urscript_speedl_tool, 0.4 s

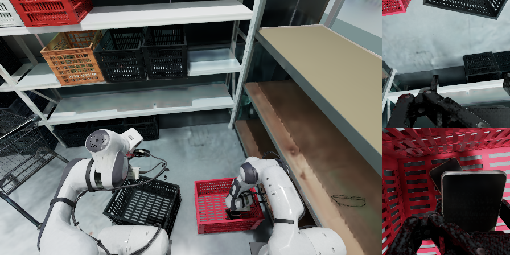R 317 1452 484, 4 97 -22, -100 4 1, 75. L -267 696 480, 1 89 46, -100 -1 4, 87. Camera 1607, -1 73 68, 100 1 0

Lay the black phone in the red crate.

speedl(in_tool([-0.027, 0.017, 0.125, 0.00, 0.00, 0.00]), a=5) # right
rq_move(102) # right
speedl(in_tool([0.000, 0.000, 0.000, 0.00, 0.00, 0.00]), a=5) # left
rq_move(0) # left
